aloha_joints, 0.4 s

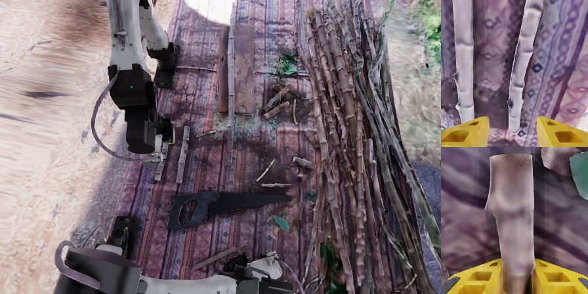R joints -3 108 65 -42 -3 -31, 343 -335 19, 9 6 -99, 48 -88 -1, 18. L joints -79 104 79 -62 1 1, 65 -7 90, 0 -5 -100, -98 -17 0, 35. Camera 274 -247 729, -4 35 -93, 99 12 0
[-1.374, 1.822, 1.375, -1.082, 0.015, 0.022, 0.38, -0.045, 1.891, 1.141, -0.741, -0.051, -0.546, 0.19]

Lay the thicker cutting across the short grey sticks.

[-1.193, 1.690, 1.361, -1.143, -0.007, -0.168, 0.38, -0.045, 1.865, 1.175, -0.813, -0.041, -0.547, 0.01]
